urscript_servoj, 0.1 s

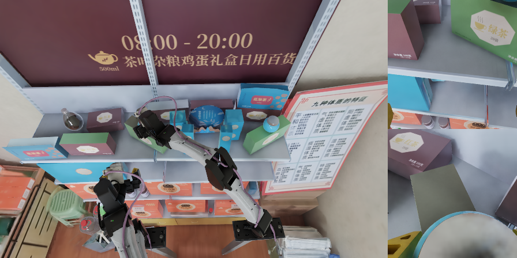R joints 48 138 127 -21 10 6, 466 228 447, 69 51 -52, 59 -81 0, 67. L joints 27 23 21 -24 19 9, 231 306 433, 90 9 -42, 10 -100 0, 94. Camera -124 15 1244, 56 -2 -83, -7 -100 -2
servoj([0.8440, 2.4037, 2.2127, -0.3651, 0.1824, 0.1056]) # right
rq_move(74) # right
servoj([0.4635, 0.4093, 0.3730, -0.4238, 0.3250, 0.1575]) # left
rq_move(1) # left

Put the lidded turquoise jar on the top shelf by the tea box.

servoj([0.8448, 2.3983, 2.2053, -0.3648, 0.1769, 0.1040]) # right
rq_move(129) # right
rq_move(0) # left
